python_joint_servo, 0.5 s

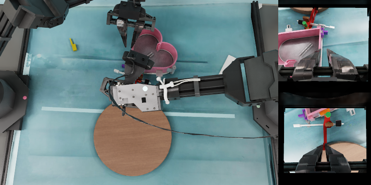R joints 4 43 -25 -17 80 118, 32 41 47, 30 -10 -95, -35 -94 -1, 5. L joints 38 48 -33 -32 107 135, 193 47 70, -70 9 -71, 13 99 0, 15. Camera -184 37 815, 27 -3 -96, 2 -100 4
right.servo_j([0.070, 0.753, -0.434, -0.300, 1.390, 2.053])
right.gripper.move(0.005)
left.servo_j([0.658, 0.838, -0.580, -0.554, 1.862, 2.355])
left.gripper.move(0.015)

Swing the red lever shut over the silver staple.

right.servo_j([0.071, 0.753, -0.434, -0.299, 1.393, 2.053])
right.gripper.move(0.000)
left.servo_j([0.636, 0.837, -0.586, -0.561, 1.866, 2.354])
